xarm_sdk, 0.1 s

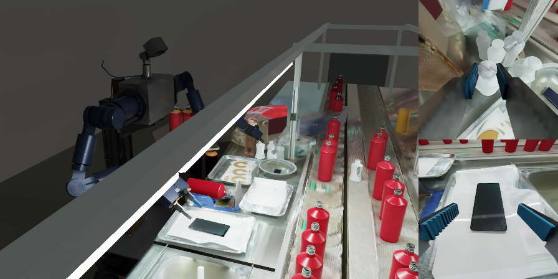R 433 -436 74, 83 -5 -56, -7 -100 -2, 89. L 534 356 126, 45 59 -67, 79 -61 1, 25. Camera 950 -1677 881, -32 88 -34, 94 34 0
right.set_servo_cartesian([432.8, -435.8, 74.0, -178.2, -56.0, -5.6])
right.set_gripper_position(824)
left.set_servo_cartesian([534.3, 356.2, 125.7, 179.5, -47.9, 53.0])
left.set_gripper_position(235)

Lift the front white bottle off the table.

right.set_servo_cartesian([432.9, -435.6, 74.1, -178.2, -56.0, -5.6])
right.set_gripper_position(820)
left.set_servo_cartesian([528.0, 350.1, 134.8, 179.3, -47.8, 49.1])
left.set_gripper_position(109)
